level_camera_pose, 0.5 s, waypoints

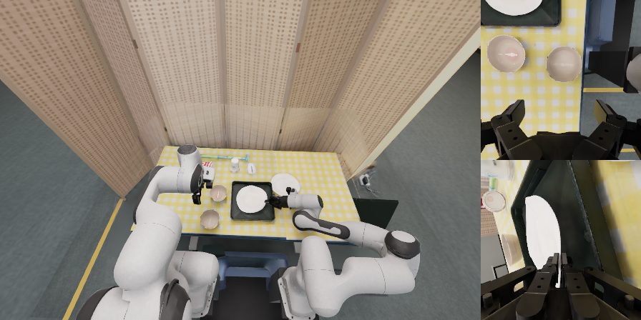R 196 1100 542, -77 58 27, 51 81 -30, 3. L -185 841 449, 1 100 -4, -2 -4 -100, 85. Camera 1151, 1 78 63, 100 -2 0
R549775385423558527551581470003 L454710362501600496498496400085

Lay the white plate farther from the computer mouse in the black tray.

R549775385427563525558577473018
